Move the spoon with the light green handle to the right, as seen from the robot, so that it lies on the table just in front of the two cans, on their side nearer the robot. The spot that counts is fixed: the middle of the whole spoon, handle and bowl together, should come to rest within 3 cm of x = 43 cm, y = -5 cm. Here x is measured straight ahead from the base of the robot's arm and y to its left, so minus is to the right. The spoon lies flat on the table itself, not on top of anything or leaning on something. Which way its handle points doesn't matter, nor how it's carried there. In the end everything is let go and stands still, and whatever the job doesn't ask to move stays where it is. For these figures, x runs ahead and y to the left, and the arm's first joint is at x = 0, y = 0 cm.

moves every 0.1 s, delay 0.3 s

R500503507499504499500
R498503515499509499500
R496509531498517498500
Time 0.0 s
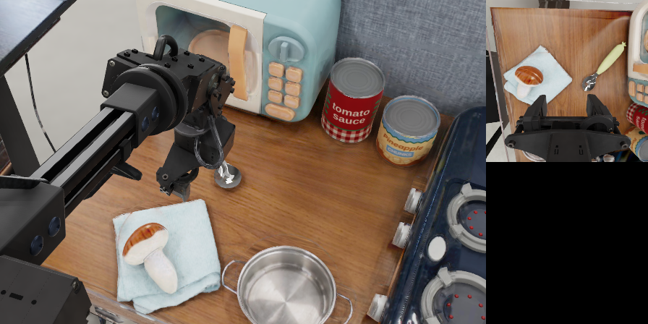C552 R486624341493597524546481587056

R495516543496524497500
R492522550495526496500
R489527550494526497500
R489529544493524497500
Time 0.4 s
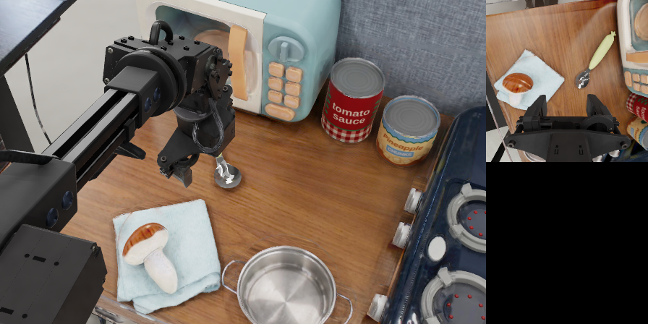C552 R488626351503597522566481572056

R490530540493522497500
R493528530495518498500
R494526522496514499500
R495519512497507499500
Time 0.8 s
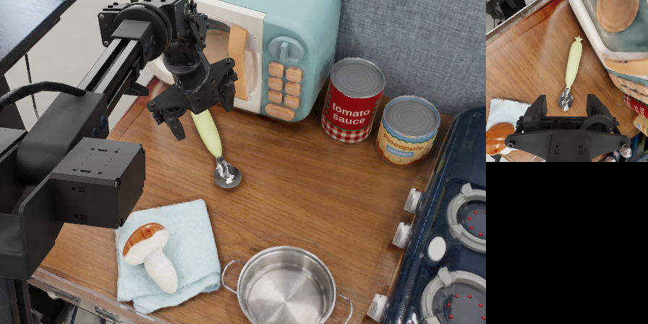C552 R487635369515598512588481544056

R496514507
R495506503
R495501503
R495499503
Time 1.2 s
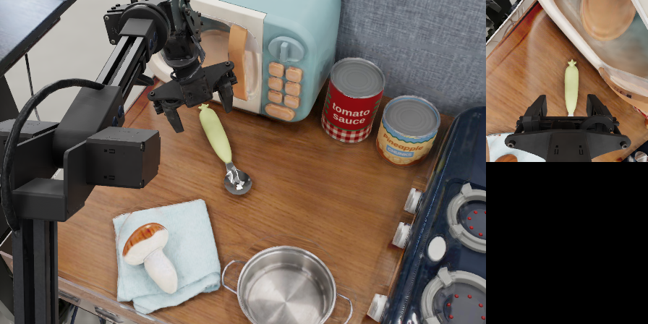C552 R487643374517598506592482535056

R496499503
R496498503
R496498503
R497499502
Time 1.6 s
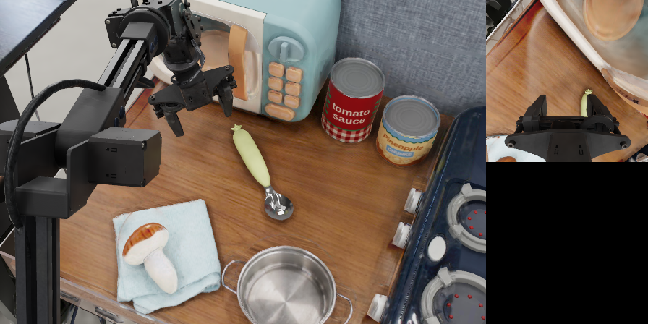C552 R487644374517598505592482535056

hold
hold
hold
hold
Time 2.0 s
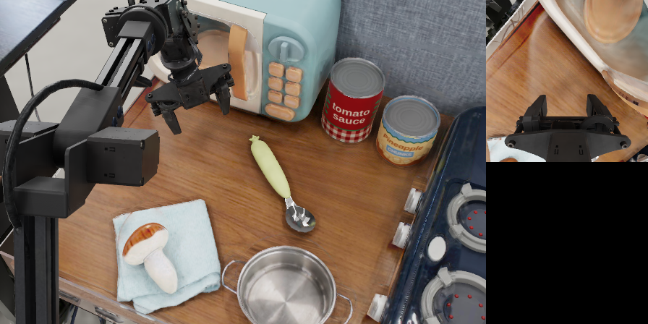C552 R486643374517598506592482534056

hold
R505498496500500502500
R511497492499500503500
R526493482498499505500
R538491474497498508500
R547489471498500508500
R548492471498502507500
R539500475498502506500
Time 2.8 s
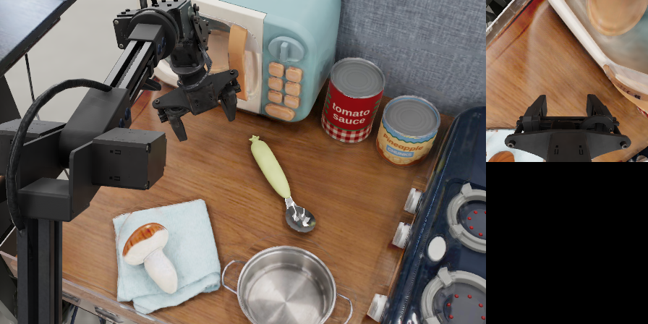C552 R491643370511599504591488539056

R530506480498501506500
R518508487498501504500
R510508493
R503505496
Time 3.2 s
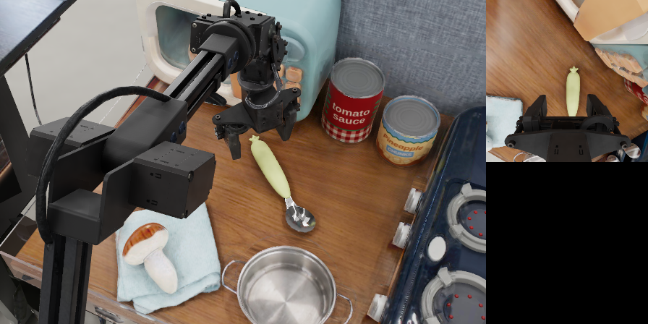C552 R505642362504600502591496541056

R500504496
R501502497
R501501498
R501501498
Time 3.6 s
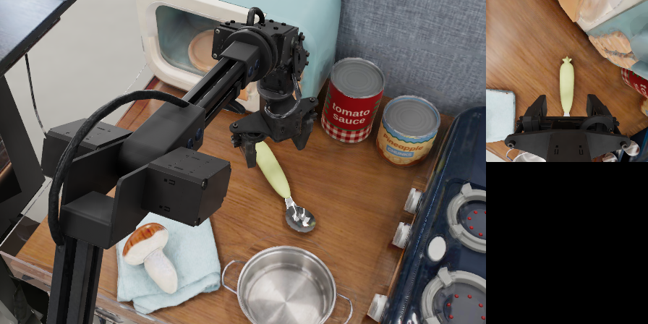C552 R507643360503600501592497539056

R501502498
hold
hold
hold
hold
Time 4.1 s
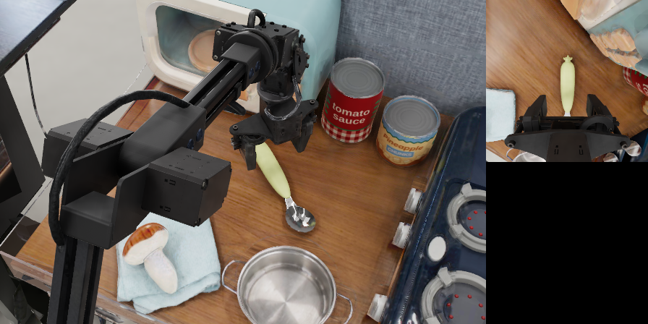C552 R508643360502600500592498539056

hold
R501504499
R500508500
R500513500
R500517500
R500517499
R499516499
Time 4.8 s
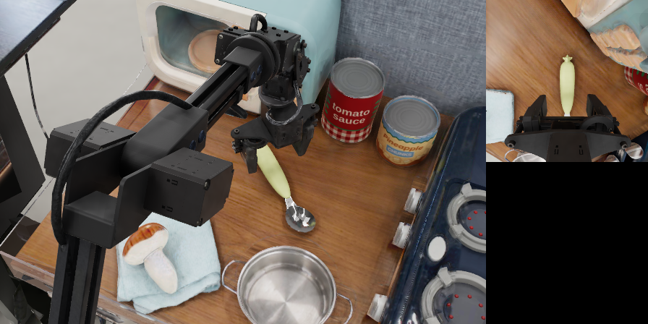C552 R508645360502600501592498539056

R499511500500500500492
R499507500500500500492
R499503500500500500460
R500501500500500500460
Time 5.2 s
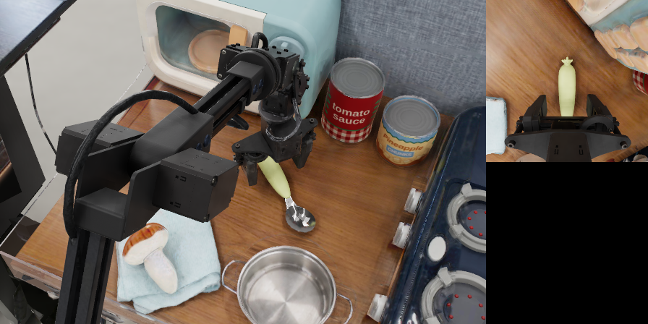C552 R508651360502600501592498539054

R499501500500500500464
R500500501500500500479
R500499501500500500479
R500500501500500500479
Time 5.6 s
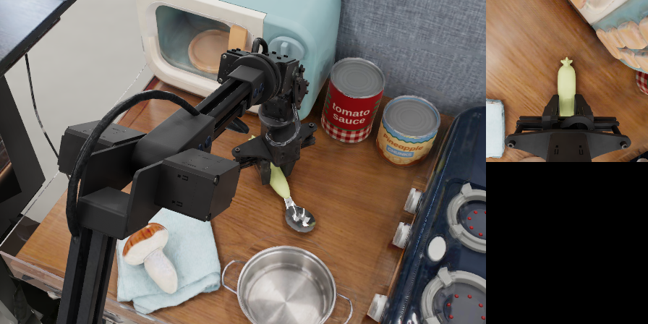C552 R508652360502600501592498539022

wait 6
R500495500
R500489500
R510479498500495500490
R521470497501490500490
R533482497502489499490
R540495496502488499490
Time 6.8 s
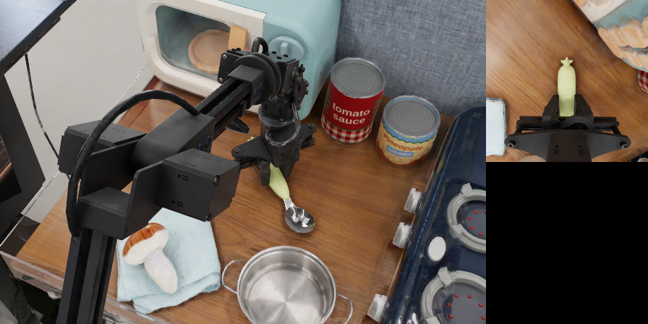C552 R508651359501600498590500543022

R529510495501492500490
R519518495500497500490
R508515497
R503509501
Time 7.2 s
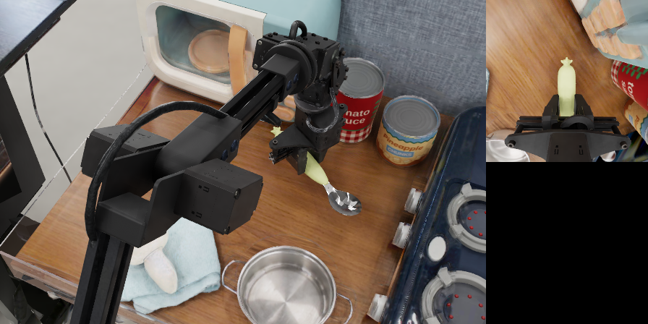C552 R519647358501600500582499557022

R503502502
R502500501
R502499501
R502499501
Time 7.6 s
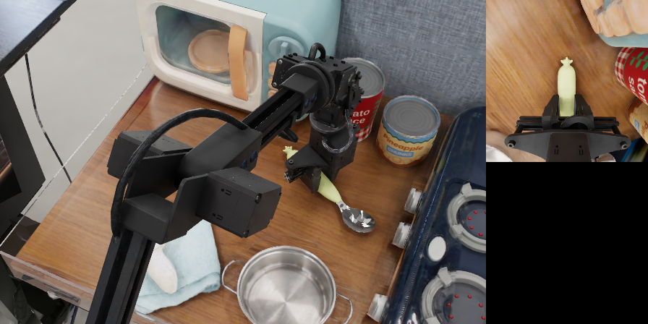C552 R521652357501600499581500558022

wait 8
R500500499500500500521
R501499500500500499521
R500499500500500500518
hold
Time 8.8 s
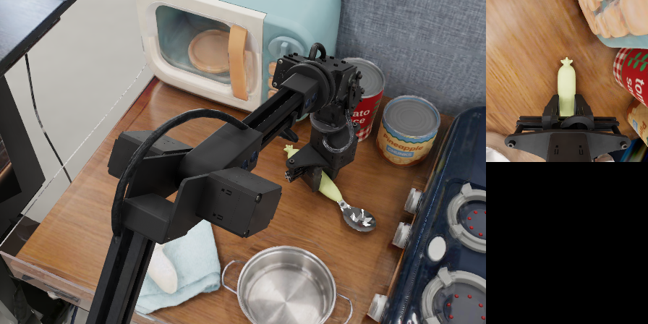C552 R521652358501600500581499558024

hold
hold
hold
R500493499
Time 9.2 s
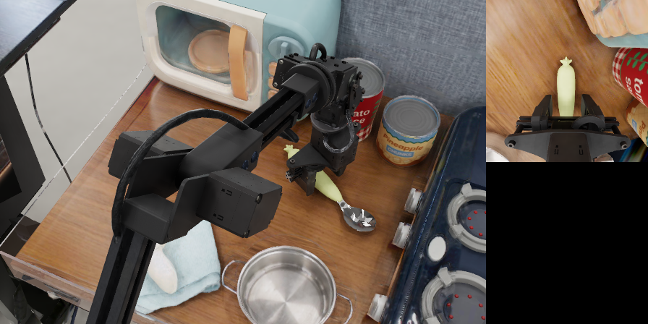C552 R521652358501600500581499558041

R499485500
R498470496500500500511
R497457494501500499511
R496460494502500499510
R496470493501500499505
R497486494
R499494497
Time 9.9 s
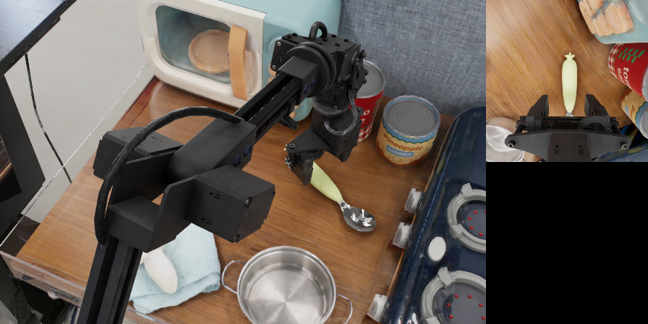C552 R521640357502600501581498558053

R499499498
R499499498
R499499498
R500499498
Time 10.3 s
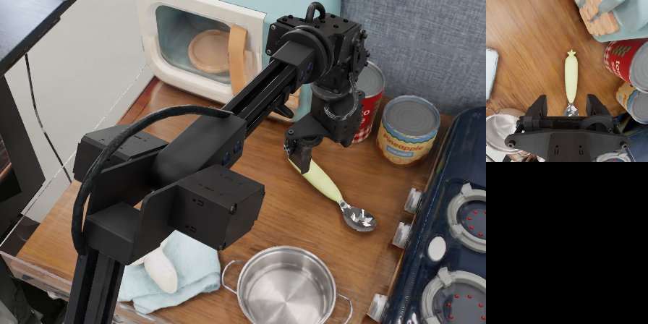C552 R520637355502600501581498558055

hold
hold
hold
hold
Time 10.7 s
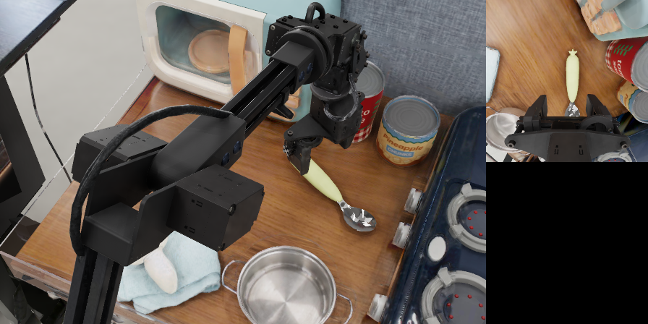C552 R520637355502600501581498558055

hold
hold
hold
hold
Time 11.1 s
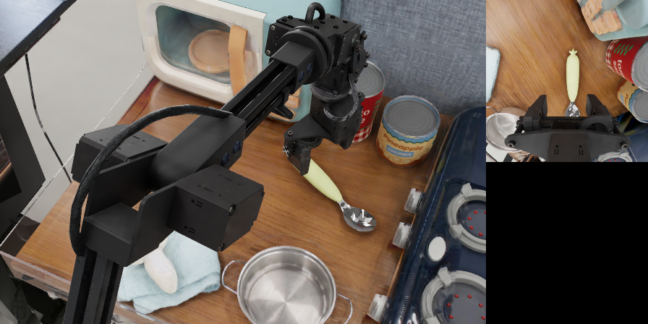C552 R520637355502600501581498558055

hold
hold
hold
hold
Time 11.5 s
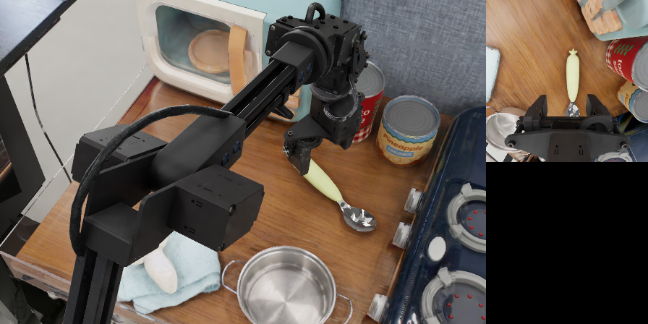C552 R520637355502600501581498558055

hold
hold
hold
hold
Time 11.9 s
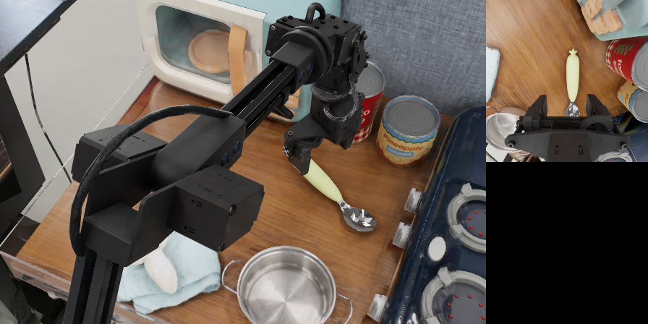C552 R520637355502600501581498558055

done
